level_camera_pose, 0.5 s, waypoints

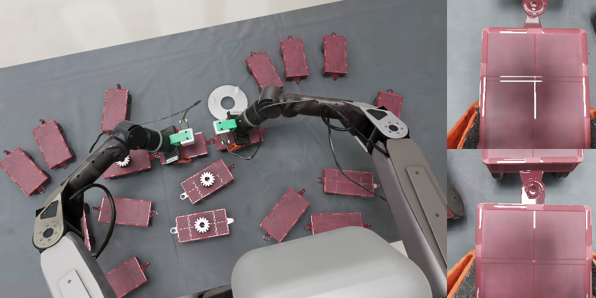R 17 880 305, -49 86 -13, -24 1 97, 75. L -124 888 272, 49 86 12, 23 0 -97, 75. Camera 923, 0 96 29, 100 0 0
R504720326451586487476501597075 L469722318549586512523500403075

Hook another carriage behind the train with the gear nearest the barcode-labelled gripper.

R504721326452587487476501597062 L469722317549587511523499403061
